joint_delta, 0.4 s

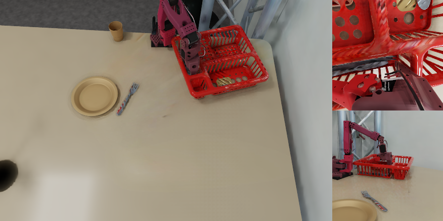R joints -33 -1 26 53 160, 178 105 33, 16 9 -98, 97 15 17, 103. Camera 694 11 740, -45 0 -89, 0 100 0

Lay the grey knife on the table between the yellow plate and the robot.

R505527523457500501
